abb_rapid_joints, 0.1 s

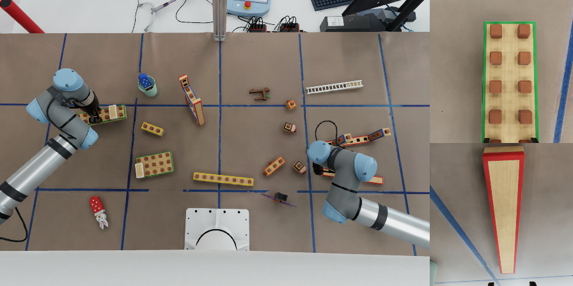R joints 27 -90 121 -128 96 -19, 271 -564 84, -13 -75 -65, 99 -17 0, 41. L joints -57 -103 -93 -99 -122 219, 525 526 73, -3 13 -99, 98 19 0, 46. Camera 143 -10 1103, 24 2 -97, 1 -100 -2
T_ROB_R: MoveAbsJ [26.7,-90.0,120.7,-128.2,95.8,-19.3], vmax, fine, tool0;
T_ROB_R: g_MoveTo 40.7;
T_ROB_L: MoveAbsJ [-57.3,-102.7,-92.6,-98.7,-122.1,218.7], vmax, fine, tool0;
T_ROB_L: g_MoveTo 45.8;

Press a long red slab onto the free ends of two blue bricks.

T_ROB_R: MoveAbsJ [25.0,-90.7,120.3,-127.0,94.7,-18.6], vmax, fine, tool0;
T_ROB_R: g_MoveTo 41.1;
T_ROB_L: g_MoveTo 5.6;
